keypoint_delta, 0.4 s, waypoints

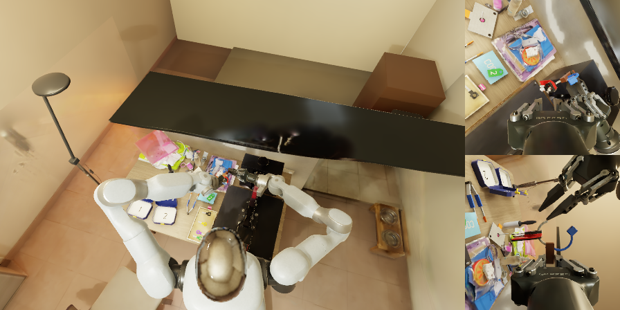R -7 1150 674, -89 15 42, -7 -98 20, 17. L -35 1141 591, 32 84 44, 71 -52 48, 23. Camera 1455, 1 83 56, 100 -1 0

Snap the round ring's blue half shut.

R500500500499485503501516497 L472470504509515461547491477
